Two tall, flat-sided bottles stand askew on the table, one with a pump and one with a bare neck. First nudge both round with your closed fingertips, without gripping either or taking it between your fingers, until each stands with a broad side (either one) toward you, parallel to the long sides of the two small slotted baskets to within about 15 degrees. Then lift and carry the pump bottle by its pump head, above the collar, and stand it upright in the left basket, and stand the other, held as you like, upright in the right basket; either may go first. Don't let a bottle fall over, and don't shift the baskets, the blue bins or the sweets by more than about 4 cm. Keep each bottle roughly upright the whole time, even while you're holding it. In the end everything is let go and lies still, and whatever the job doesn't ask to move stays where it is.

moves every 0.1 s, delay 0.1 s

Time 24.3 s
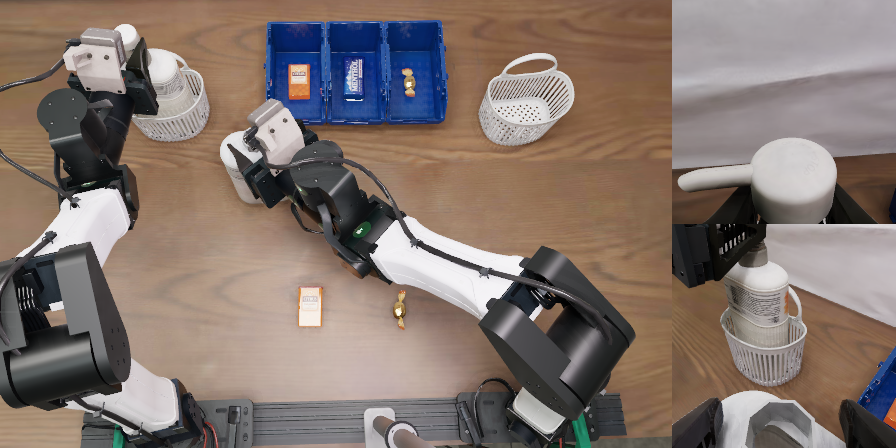C573 R471685334434526571573500568059 L431678367510509599599499490031

L500503500
L500503500
L500503500
L500503500
L500503500
L500502500
L500502500
L500502500
L500502500
R500500500500500500460 L500502500499500500530
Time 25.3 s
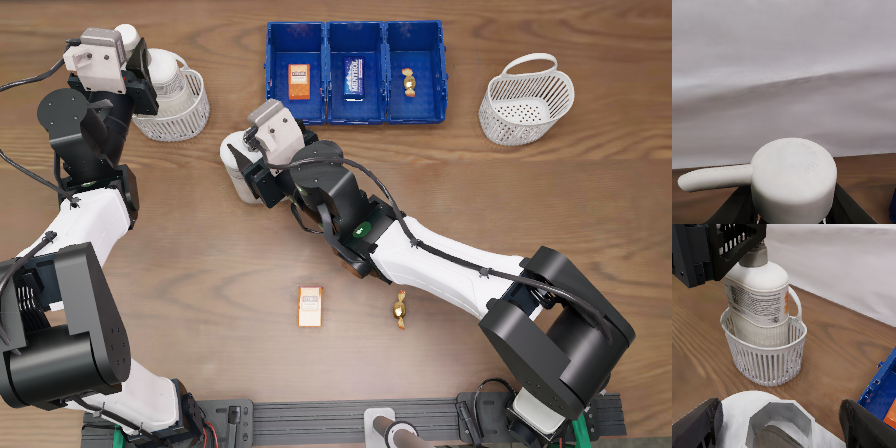C573 R471685334434526571573500568059 L431678367510509599599499490031

R500500500500500500460 L500502500499500500530
R500501499500499500461 L500502500499500500524
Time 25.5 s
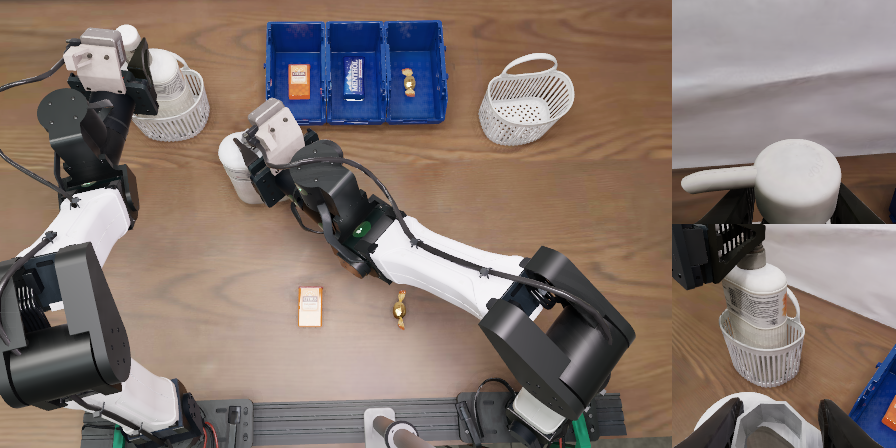C573 R471684335435526571574499568029 L431678367510509599599499490059

R500504498499499499472
R500504498499499499472
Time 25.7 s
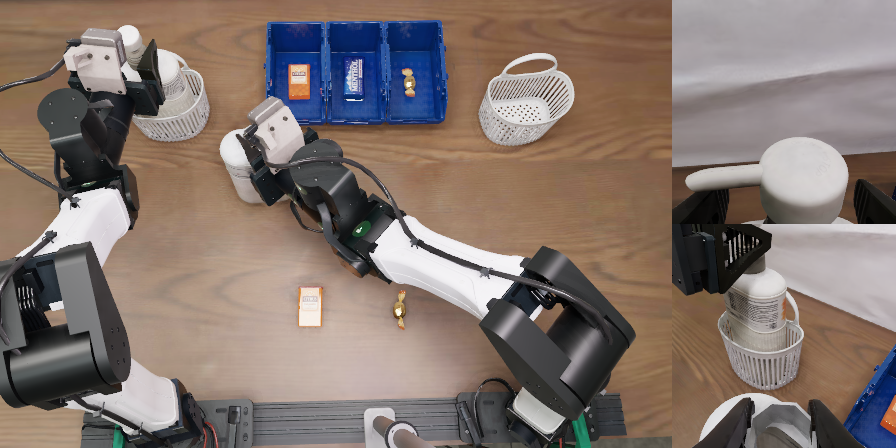C573 R471684335435526571574499568029 L431678367510509599599499490060

R500504498499499499472
R505488500 L499499487
R510472501 L497499474
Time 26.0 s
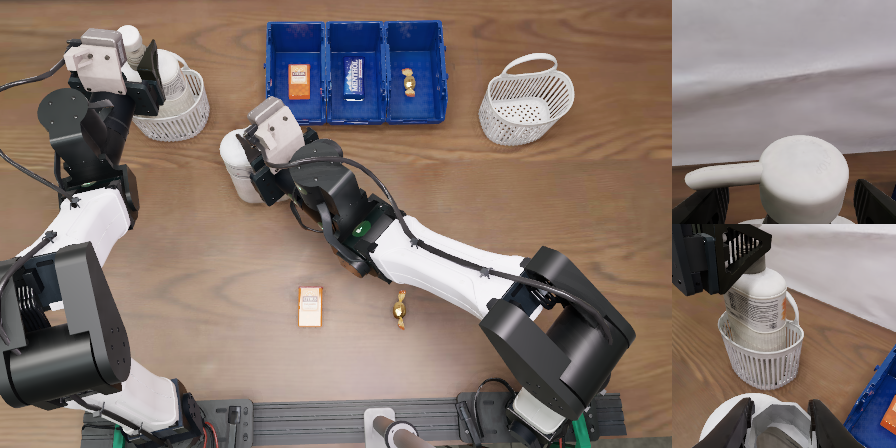C573 R471684335435526571573499568029 L431680366510511599599499490060

R515448502 L495491461
R519426505503500503490 L493472454505500501500
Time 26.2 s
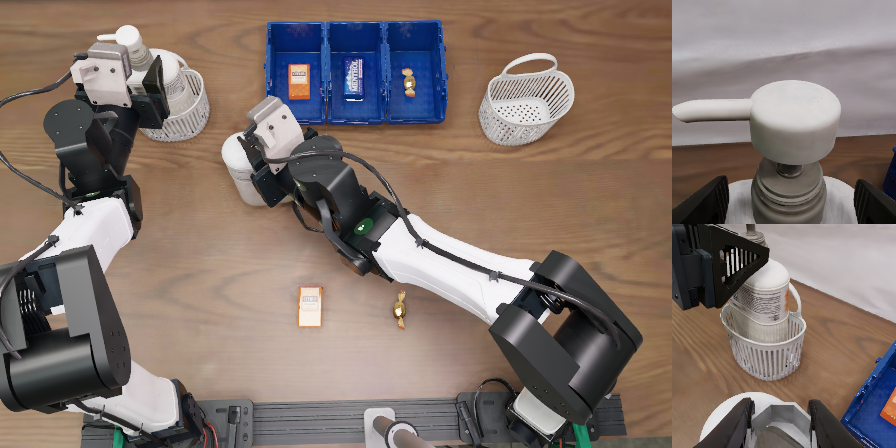C573 R473684334436534568573499569028 L431684361510515598599497490060

R525408510507500506490 L492463459507500502500
R529392511510499510490 L495465466506501502500
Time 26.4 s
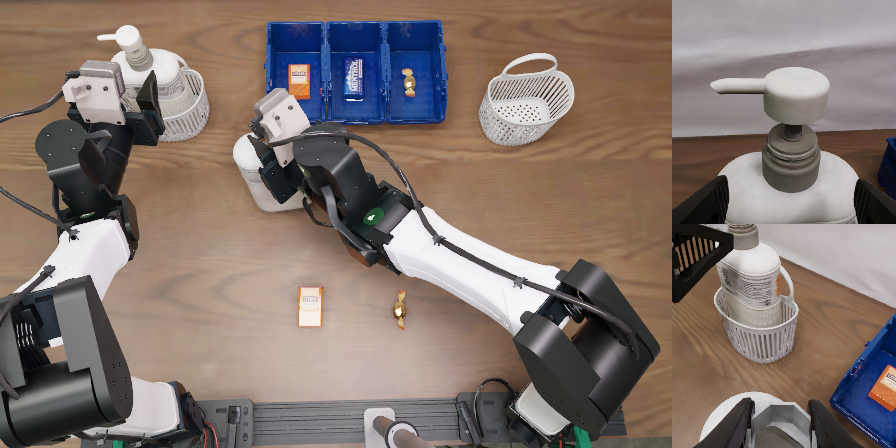C573 R477679335438539568573500568028 L430679353508513599600497492060

R541396512511498510490 L498476480504502501500
R551410512511498508490 L499484489503502501500
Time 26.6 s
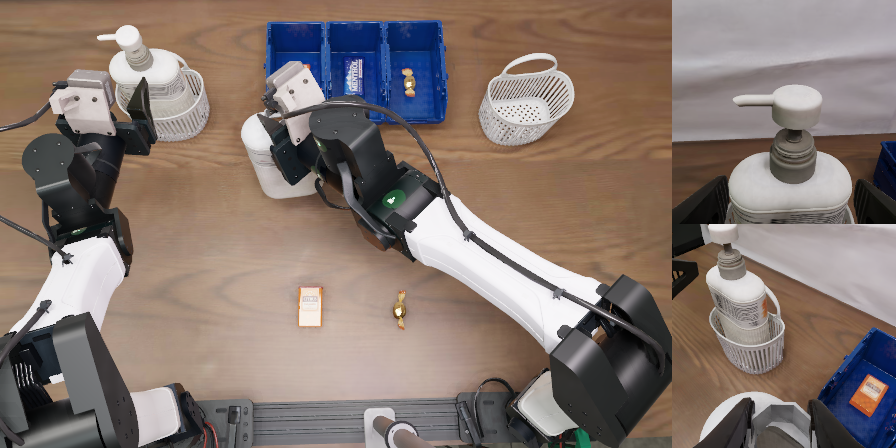C573 R483667338437536569574502567028 L429676350508511599600498492060

R559433512510497506490 L500489494503502501500
R561450511510496505490 L500490495503502501500
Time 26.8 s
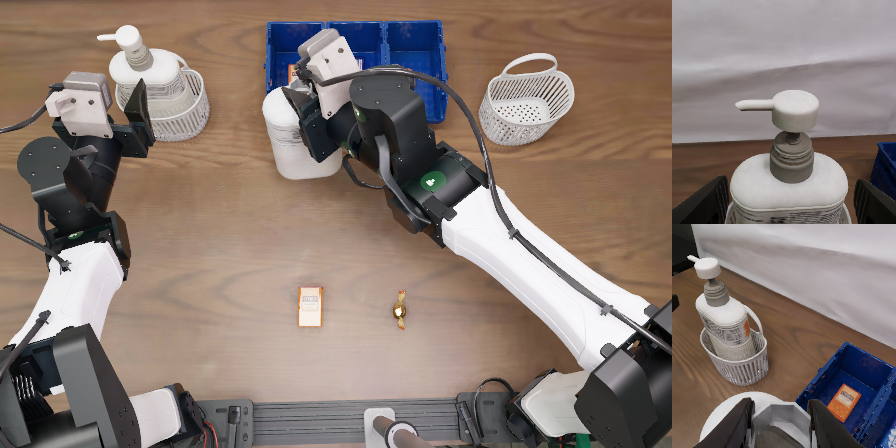C573 R494659342438535570576503565028 L430676350509512599600497491060

R562460509510494504490 L499489495503501501500
R563470505509493502490 L499489495503501501500
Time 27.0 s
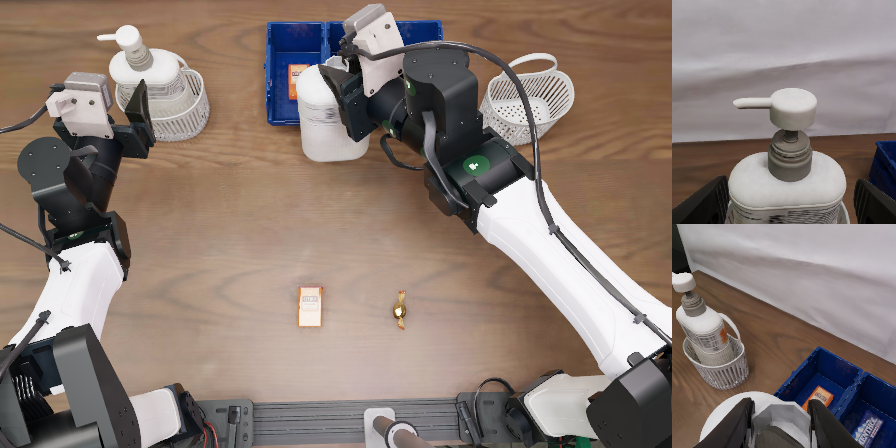C573 R506654346438531572576504565028 L429676349510512599600497491060

R562479502507493501490 L499490496503501501500
R560484501506492500490 L500493497
